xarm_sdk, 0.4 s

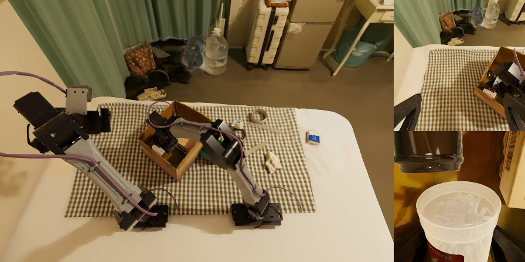R 312 175 66, 20 31 -93, -54 -75 -37, 61. L 208 319 441, 81 3 -59, 0 -100 -6, 90. Camera -195 -4 935, 56 1 -83, -1 -100 -2
right.set_servo_cartesian([311.5, 174.7, 66.0, -158.3, 1.0, -35.5])
right.set_gripper_position(576)
left.set_servo_cartesian([207.5, 318.7, 440.7, -174.0, -53.9, -5.1])
left.set_gripper_position(850)

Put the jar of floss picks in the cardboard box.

right.set_servo_cartesian([316.7, 184.1, 51.2, -156.1, 0.3, -35.1])
right.set_gripper_position(565)
left.set_servo_cartesian([207.3, 318.5, 440.7, -173.9, -53.9, -5.2])
